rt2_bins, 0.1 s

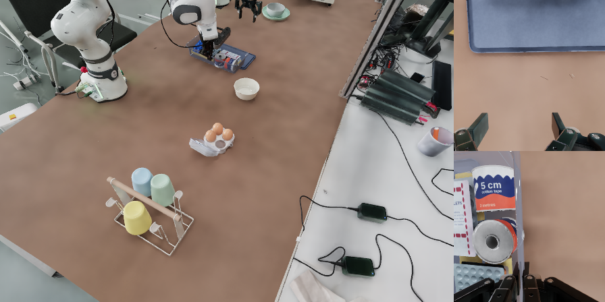R 308 -144 66, -2 18 -98, -5 -98 -18, 7. L 362 172 133, 3 -4 -100, -100 3 -4, 80. Camera 884 -1138 848, -24 54 -81, 89 46 4

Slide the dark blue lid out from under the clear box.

0 127 116 128 128 128 128 255 126 117 127 125 128 128 23
